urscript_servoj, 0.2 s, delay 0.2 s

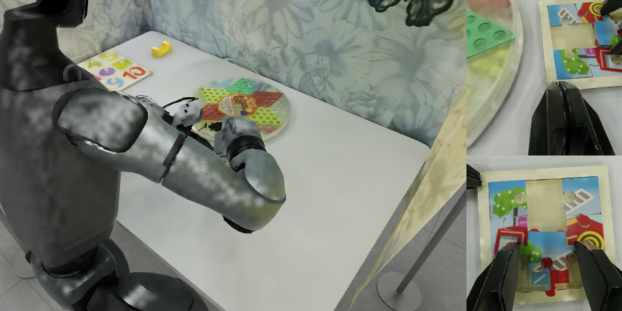R joints -43 -56 44 -19 76 51 -20, 264 -107 16, 44 31 -85, 57 -82 0, 42. L joints -21 14 -24 -14 6 44 -34, 273 -23 13, 45 -69 -56, -84 -54 -1, 0. Camera -156 -451 579, 55 46 -70, 64 -77 0
servoj([-0.7520, -0.9731, 0.7602, -0.3298, 1.3298, 0.8862, -0.3427]) # right
rq_move(125) # right
servoj([-0.3651, 0.2453, -0.4189, -0.2470, 0.0990, 0.7706, -0.5939]) # left
rq_move(255) # left

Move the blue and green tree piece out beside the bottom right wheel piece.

servoj([-0.7594, -0.9690, 0.7552, -0.3265, 1.3253, 0.8727, -0.3365]) # right
rq_move(123) # right
servoj([-0.3559, 0.2486, -0.4195, -0.2425, 0.1009, 0.7853, -0.5922]) # left
